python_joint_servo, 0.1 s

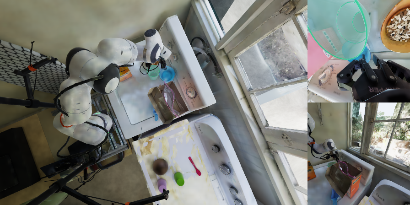R joints 43 40 -18 -110 -23 146 64, 578 214 73, 18 -36 -92, 31 91 -29, 34. Camera 358 -79 1171, 3 7 -100, 92 -40 0
arm.servo_j([0.758, 0.696, -0.319, -1.924, -0.408, 2.553, 1.123])
arm.gripper.move(0.034)

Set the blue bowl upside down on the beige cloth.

arm.servo_j([0.742, 0.774, -0.320, -1.870, -0.410, 2.586, 1.124])
